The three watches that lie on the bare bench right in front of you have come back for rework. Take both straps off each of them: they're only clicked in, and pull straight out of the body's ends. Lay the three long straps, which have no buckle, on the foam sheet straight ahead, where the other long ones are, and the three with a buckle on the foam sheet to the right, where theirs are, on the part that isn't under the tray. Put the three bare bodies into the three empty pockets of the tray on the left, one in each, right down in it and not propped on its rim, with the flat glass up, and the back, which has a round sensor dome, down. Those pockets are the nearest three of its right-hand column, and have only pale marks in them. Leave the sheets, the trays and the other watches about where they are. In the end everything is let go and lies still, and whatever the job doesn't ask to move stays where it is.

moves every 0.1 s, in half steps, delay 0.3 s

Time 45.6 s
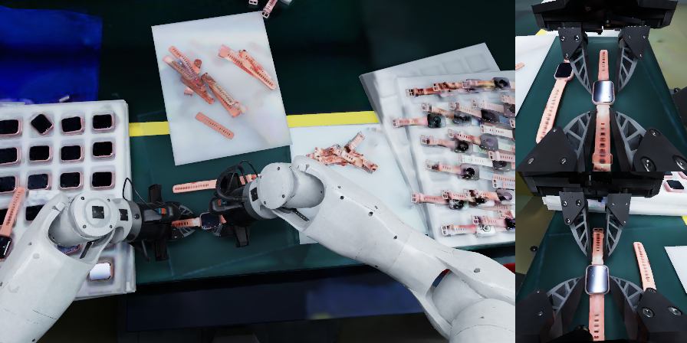C573 R492712286443582490483500599036e589640246 L481712285564576511517500401017e415642205

L490500497
L492500499
L496500498
hold
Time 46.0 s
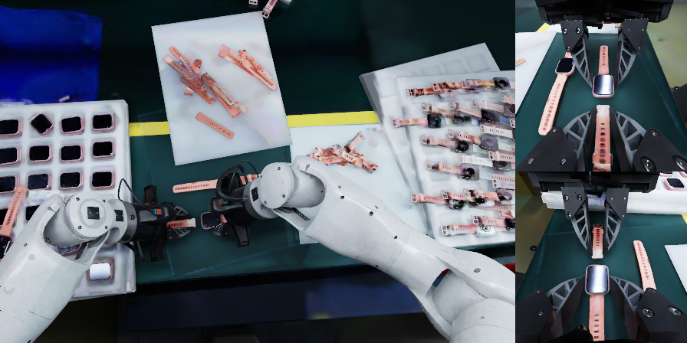C573 R492712286443582490483500599036e589640246 L479712285563576511517500401017e415641205

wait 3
R500498500500500500514
R500496500500500500512 L500498500
R498482500500500500510 L500484500
R500470500 L500470500
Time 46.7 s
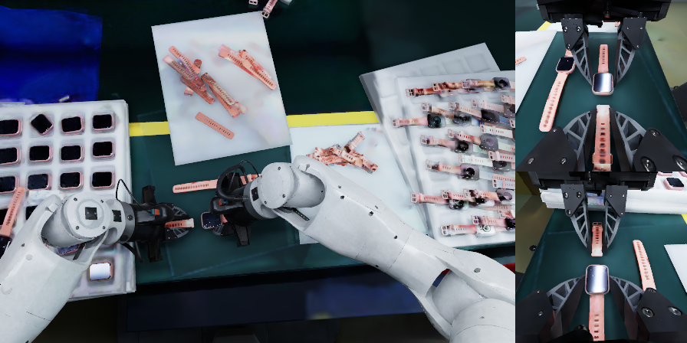C573 R492712286444582491484500599037e589640246 L478712284563577511517500401017e414641205

R530454504 L508450503
R562446507 L516438503
R581446510 L522432506
R582448506 L520430506
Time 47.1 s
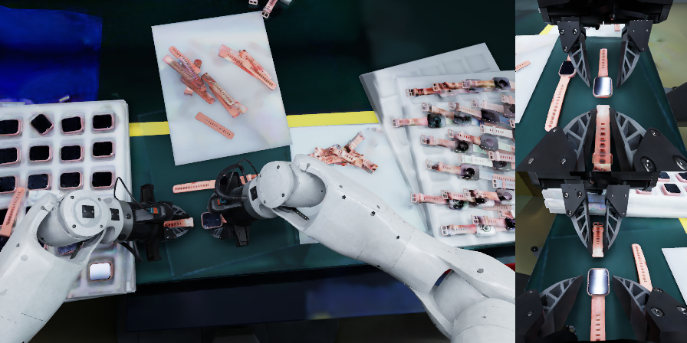C573 R493707285443582490483500599047e592638245 L479707284563577511517500402017e413640204

R552472504 L512456505
R522494502 L504486504
R504500496
R502498496
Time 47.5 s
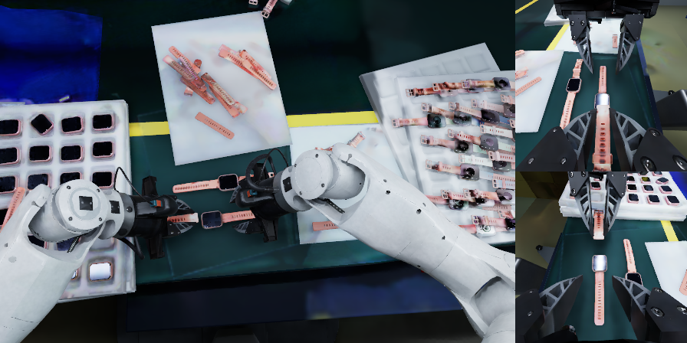C573 R506698287443582491484500599047e601633243 L483694285564576511517500401017e411639205

hold
R512500499498500502500e506498494
R542502505496504504500e517492481
R585506513492508503500e535482465
R629506514490510503500e548470450
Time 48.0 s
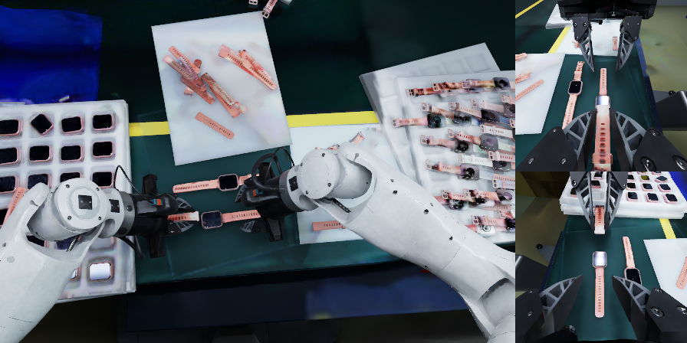C573 R507697287443582491484500599047e603631242 L483694285564576511517500401017e411639205

R664500511490510501500e557458440
R686492504494510498500e559444436
R693480499498506496500e559432440
R689468492501500492500e552424452
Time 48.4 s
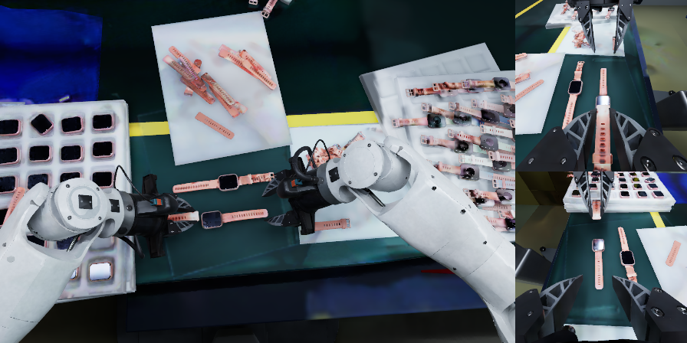C573 R524696290439578489487503599047e609627235 L483694285563576511517500401017e411639205

R673458491503496490500e543424463
R641454493505492490500e532432476
R605462492503492490500e521444486
R563476495501496492500e513464493
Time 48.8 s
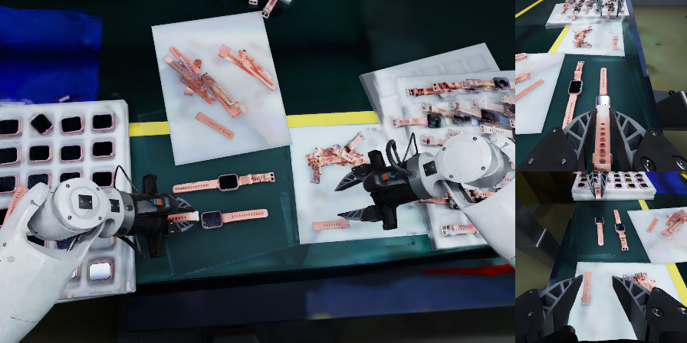C573 R560688292439579491488502599047e619615225 L482695285563577511517500401017e411639205

R528492496e504484496
R508500497
hold
hold
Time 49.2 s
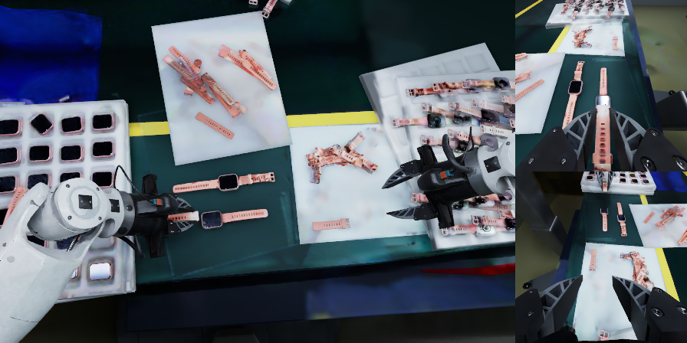C573 R578681291443582491484500599047e624605222 L482695285563577511517500401017e411639205

hold
L512504505498498498490e508506507
L543518519496492494490e525522518
L586532535493486487490e552538534
L631542540491486483490e576548552
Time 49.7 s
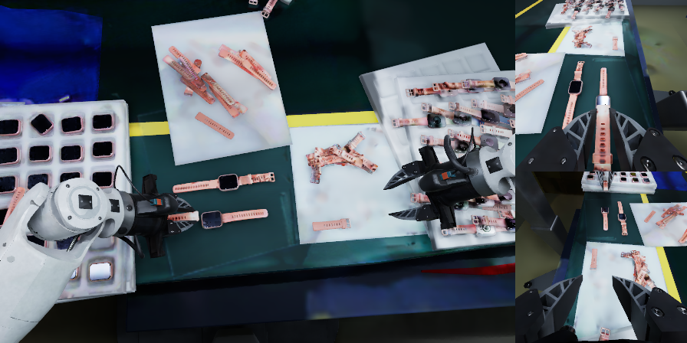C573 R579681291444582491484500599047e624605222 L483695285563576511517500402017e412640206

L669542541491490485490e595550569
L698536533491496491490e610540585
L711524526494502498490e619526593
L706512514500508504490e619510591
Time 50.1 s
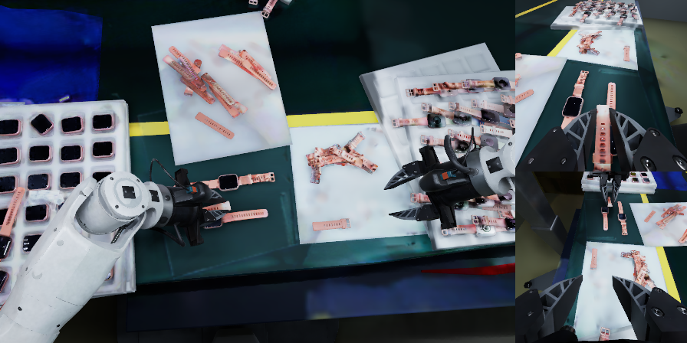C573 R579681291444582491484500599047e624605222 L502702293568572514527494404017e424646214

L684502504507512511490e612494583
L650494500511512513490e597484570
L608492498511510513490e574480552
L562494499509508509490e544486531
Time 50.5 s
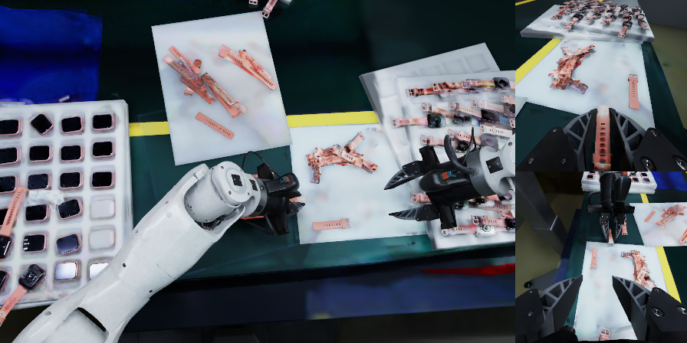C573 R579681291444582491484500599047e624605222 L548707298567573512526493404017e449651232

L524496498504504502490e517494513
hold
hold
hold
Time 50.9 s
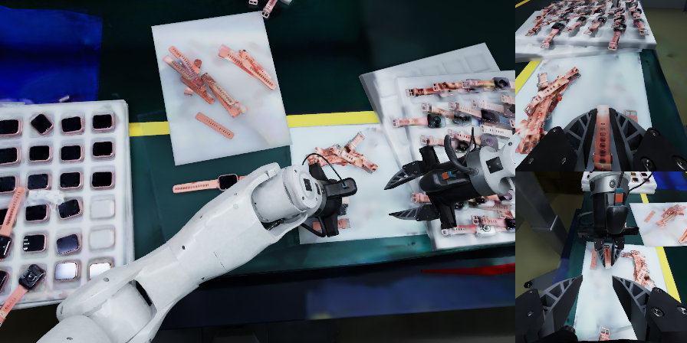C573 R579681291444582491484500599047e624605222 L562706297563576514521500402017e460649240

hold
R500500500500500500489 L500504500
R500500500500500500489 L500506500
R500500500500500500493 L500506500
Re506482506 L502506500
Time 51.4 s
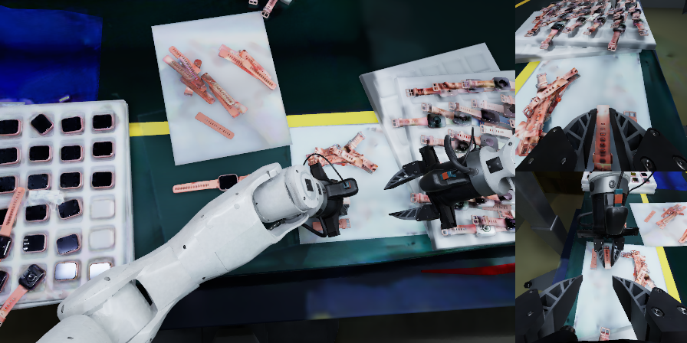C573 R579681291444582491484500599043e624605222 L563706297563576514521500402017e461648241

Re505478508 L502506498
R504496504 L502506498
L502506498
L502506498
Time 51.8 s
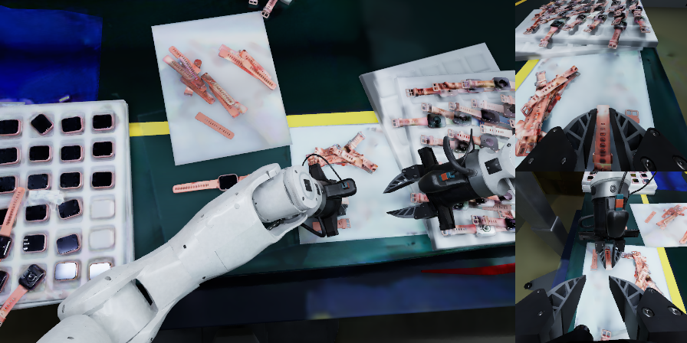C573 R579682290444582490484501599036e624604222 L562708298563576514521500402017e461648241

L502506496
L502506496
Re504482506 L502506496
Re504482506 L502506498
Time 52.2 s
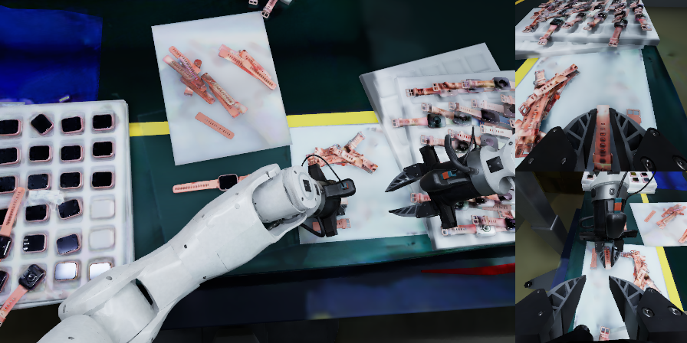C573 R579681291444582490484500599036e624602223 L562709298563576514521500402017e461648241

R504498502 L502508498
L502508498
R498502496 L502506496
R498502498 L502504496
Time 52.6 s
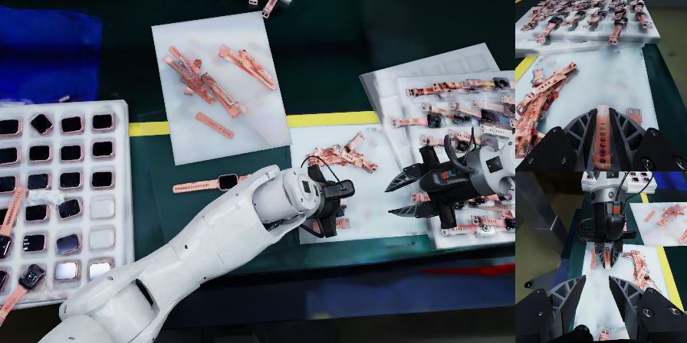C573 R579681291444582491484500599036e625601223 L562710298563576514521500402017e461649240

L504504498
L504502498
hold
hold
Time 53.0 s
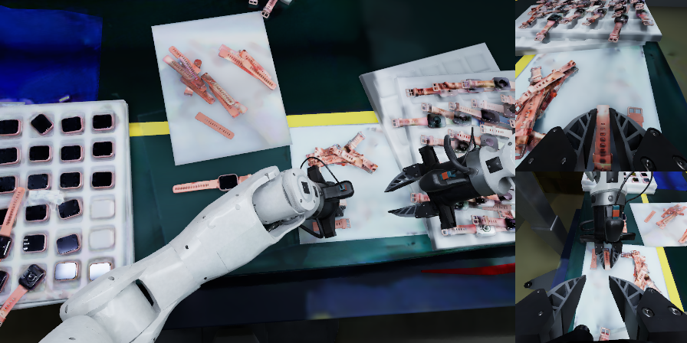C573 R578681291444582491484500599036e625600224 L562712297563576514521500402017e461649240

hold
L502496498500500500515
L502496498500500500515
L502484500500500500512
L500472500
L478456498
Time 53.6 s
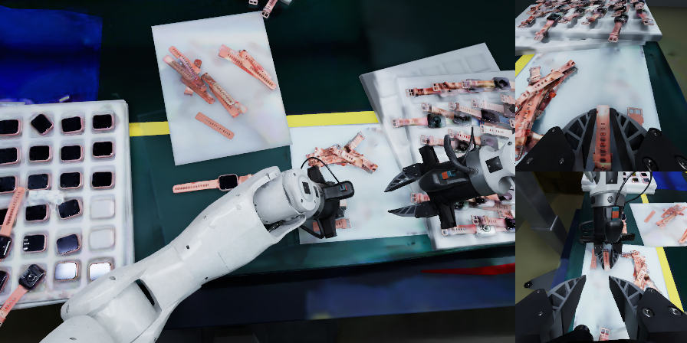C573 R578681291444582491484500599036e625600224 L563711297563576514521500402030e461649240

L452448496
L442446496500500502500
L446446494
L470466500
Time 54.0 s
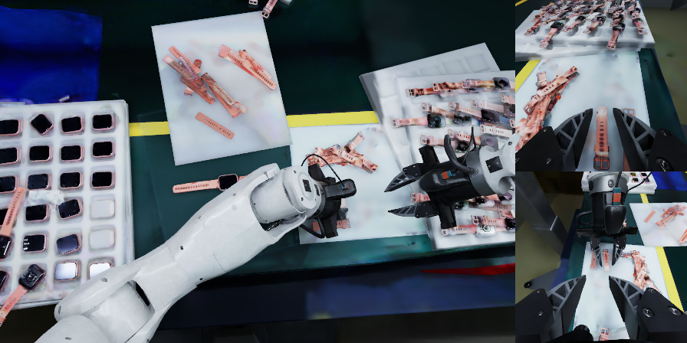C573 R579681291444582491484500599036e625600224 L560705297563577513521500402031e458649240

L490488503
L496498500
hold
hold
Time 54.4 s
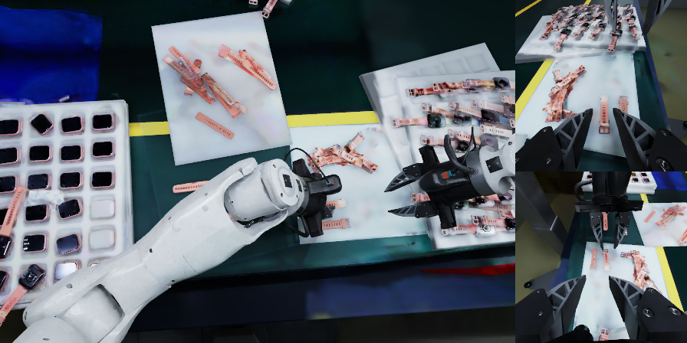C573 R579681291444582491484500599036e625600224 L552697296562577513521500402031e450649240

L482506501e488500497
L440522501496498500500e458504479
L382540497494496500500e421504452
L332548491496494500500e391496429
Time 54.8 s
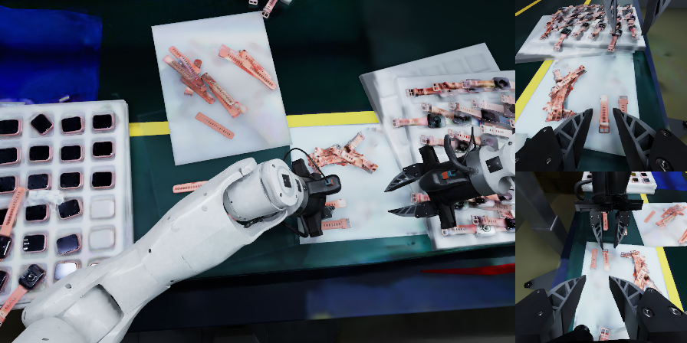C573 R579681291444582491484500599036e625600224 L551697296562577513521500402031e446649238

L303544479498496504500e378482418
L298532464499502510500e380466417
L319516460501506512500e395454428
L357506461503508512500e418454444
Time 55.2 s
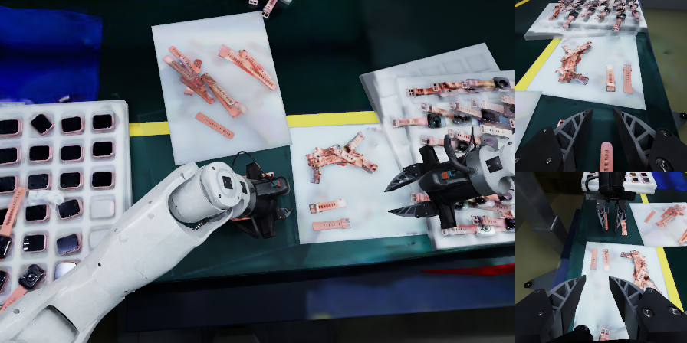C573 R579681291444582491484500599036e625600224 L520705294562577512522497403031e430647228

L412500471501508508500e451468464
L467500485e481486487
L494500498
hold
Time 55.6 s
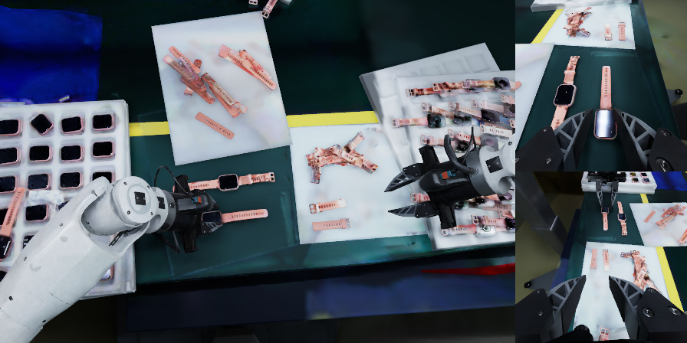C573 R579681291444582491484500599036e625600224 L491707287557582509517500401031e413640217

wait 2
R488512499500502502500e498510500
R454540498498506506500e490538503
R400576494491512511500e475578512
R338592498491512515500e456608525
